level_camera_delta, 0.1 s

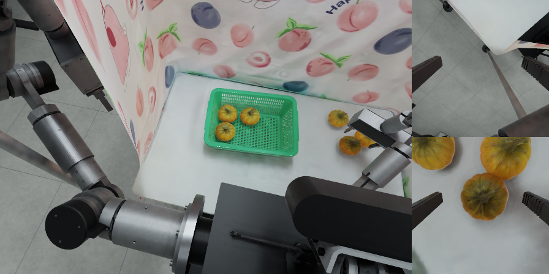R 565 796 384, 15 96 25, 78 5 -62, 92. L -253 469 349, 4 100 0, 54 -2 -84, 92. Camera 890, 0 90 44, 100 0 0

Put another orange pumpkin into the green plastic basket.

R501514499500500500501 L500500500500500500500
